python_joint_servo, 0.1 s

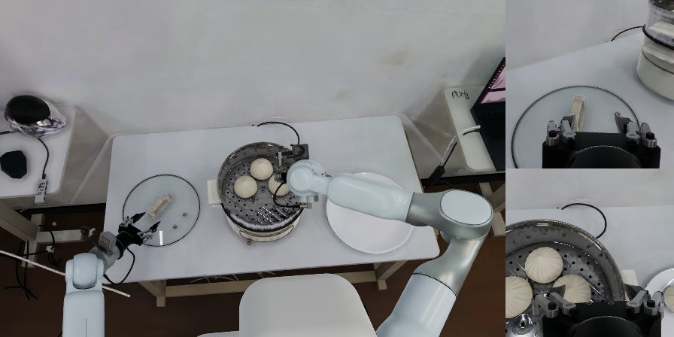R joints 30 50 -73 101 143 -16 66, 582 -135 241, 50 -2 -87, -3 -100 1, 89. L joints 70 -49 -40 -89 -16 20 46, 521 349 114, 69 -45 -56, -56 -83 -3, 63. Camera 0 18 1390, 47 -2 -88, -8 -100 -2
right.servo_j([0.531, 0.877, -1.273, 1.757, 2.490, -0.278, 1.150])
right.gripper.move(0.089)
left.servo_j([1.222, -0.862, -0.694, -1.546, -0.283, 0.355, 0.796])
left.gripper.move(0.063)

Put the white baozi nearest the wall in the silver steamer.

right.servo_j([0.525, 0.766, -1.262, 1.791, 2.447, -0.351, 1.107])
right.gripper.move(0.090)
left.servo_j([0.989, -0.808, -0.544, -1.322, -0.257, 0.317, 0.934])
left.gripper.move(0.056)
